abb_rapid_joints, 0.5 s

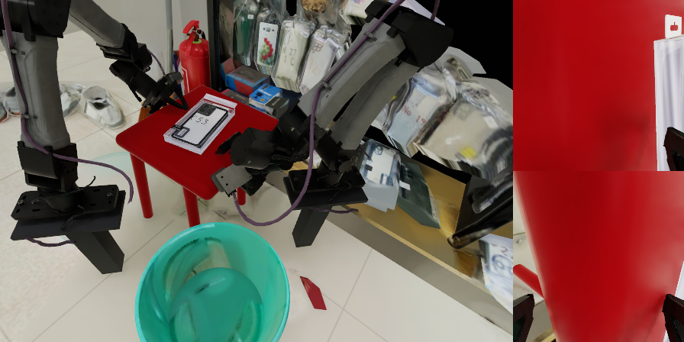R joints 103 73 20 -8 39 -42, 48 -56 361, 53 51 -68, 48 48 74, 90. L joints -20 116 69 -47 52 19, 272 73 371, -30 -73 -62, -46 -46 76, 88. Camera -401 2 859, 64 -19 -75, -18 -98 9
T_ROB_R: MoveAbsJ [103.3,72.7,19.9,-7.9,39.2,-41.8], vmax, fine, tool0;
T_ROB_R: g_MoveTo 89.6;
T_ROB_L: MoveAbsJ [-19.7,115.5,69.2,-46.9,51.9,18.8], vmax, fine, tool0;
T_ROB_L: g_MoveTo 88.2;

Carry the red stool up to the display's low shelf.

T_ROB_R: MoveAbsJ [118.7,64.4,31.4,-44.9,41.2,-19.9], vmax, fine, tool0;
T_ROB_L: MoveAbsJ [-13.2,117.2,84.5,-67.2,47.3,28.9], vmax, fine, tool0;
T_ROB_L: g_MoveTo 89.6;
